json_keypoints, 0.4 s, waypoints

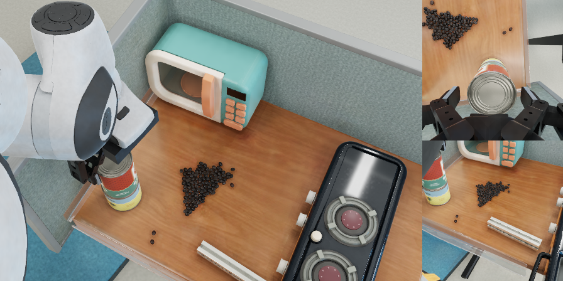R 284 174 138, 1 0 -100, -99 11 -1, 85. Camera 10 -169 851, 46 26 -85, 49 -87 0
{"arm": {"points": [283.5, 173.2, 258.5, 336.6, 167.9, 138.8, 232.2, 179.1, 138.1]}}

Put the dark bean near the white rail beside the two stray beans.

{"arm": {"points": [304.6, 139.7, 307.9, 329.8, 138.2, 187.9, 279.1, 143.5, 188.0]}}
